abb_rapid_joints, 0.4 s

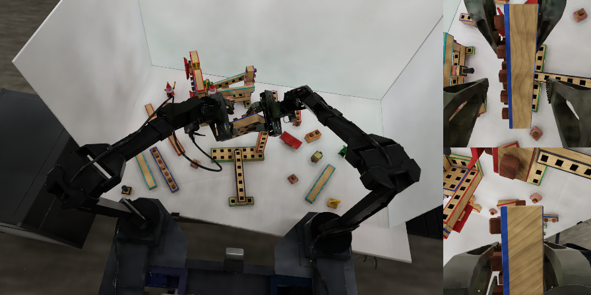R joints 17 1 23 51 59 60, 334 -29 253, 3 71 -71, -93 -24 -27, 43. L joints -37 -13 28 -13 41 -131, 307 23 288, 38 -45 -81, -92 -26 -28, 65. Camera -197 31 996, 50 3 -87, 7 -100 1
T_ROB_R: MoveAbsJ [16.5,1.5,22.6,51.4,58.8,60.2], vmax, fine, tool0;
T_ROB_R: g_MoveTo 43.1;
T_ROB_L: MoveAbsJ [-36.6,-13.2,27.8,-13.2,40.6,-131.0], vmax, fine, tool0;
T_ROB_L: g_MoveTo 64.7;

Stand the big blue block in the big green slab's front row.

T_ROB_R: MoveAbsJ [16.7,0.9,22.7,51.8,59.2,60.3], vmax, fine, tool0;
T_ROB_R: g_MoveTo 0.0;
T_ROB_L: MoveAbsJ [-37.1,-9.6,28.0,-14.0,37.3,-129.7], vmax, fine, tool0;
T_ROB_L: g_MoveTo 65.1;
